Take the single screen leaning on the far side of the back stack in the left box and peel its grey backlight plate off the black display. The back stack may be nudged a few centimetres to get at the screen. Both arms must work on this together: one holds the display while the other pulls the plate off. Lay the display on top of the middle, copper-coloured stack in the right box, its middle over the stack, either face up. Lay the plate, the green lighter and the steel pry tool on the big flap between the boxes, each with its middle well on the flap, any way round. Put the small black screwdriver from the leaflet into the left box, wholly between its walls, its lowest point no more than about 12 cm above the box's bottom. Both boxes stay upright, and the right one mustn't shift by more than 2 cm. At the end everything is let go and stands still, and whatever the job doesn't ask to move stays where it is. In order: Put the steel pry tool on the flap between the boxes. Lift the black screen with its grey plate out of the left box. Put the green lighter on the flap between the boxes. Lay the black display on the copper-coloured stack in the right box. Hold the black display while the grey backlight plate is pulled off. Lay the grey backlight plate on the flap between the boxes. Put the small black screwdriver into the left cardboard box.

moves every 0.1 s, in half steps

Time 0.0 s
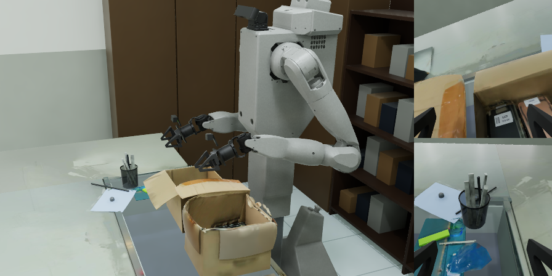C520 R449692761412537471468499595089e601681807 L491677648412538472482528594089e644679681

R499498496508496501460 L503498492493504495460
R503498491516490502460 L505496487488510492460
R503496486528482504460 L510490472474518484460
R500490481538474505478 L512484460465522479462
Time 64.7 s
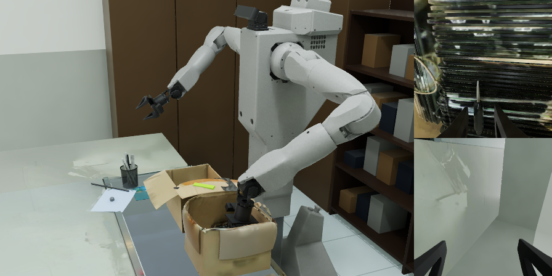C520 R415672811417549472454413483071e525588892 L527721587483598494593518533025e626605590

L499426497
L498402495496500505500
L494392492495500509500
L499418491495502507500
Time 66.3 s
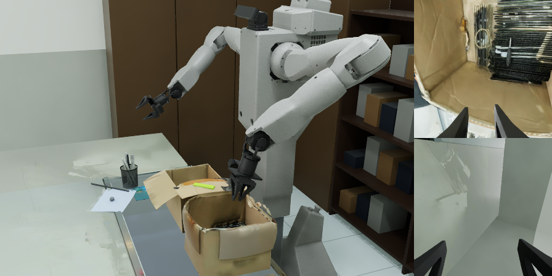C520 R415672811417549472454413483071e525588892 L526678585470595488589532532025e629561591

L500502506
L500500506
L501500504
L499500504
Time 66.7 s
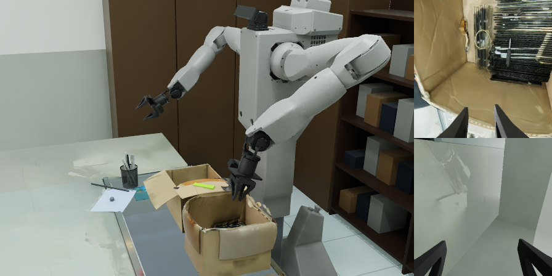C520 R415672811417549472454413483071e525588892 L526678585470595488589532532025e629561591

hold
hold
hold
hold
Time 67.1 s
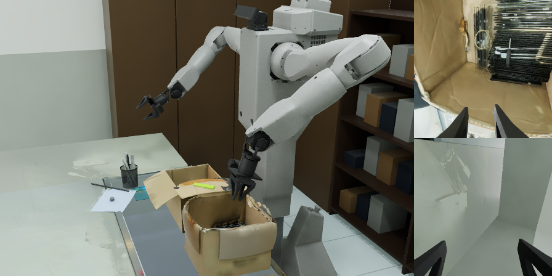C520 R415672811417549472454413483071e525588892 L526678585470595488589532532025e629561591

hold
hold
hold
hold
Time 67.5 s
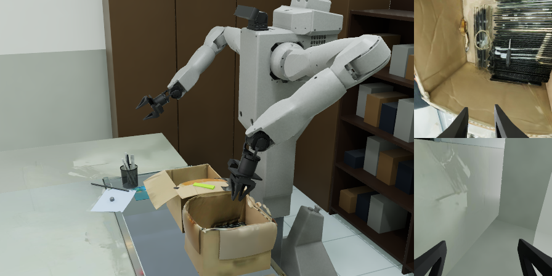C520 R415672811417549472454413483071e525588892 L526678585470595488589532532025e629561591

done
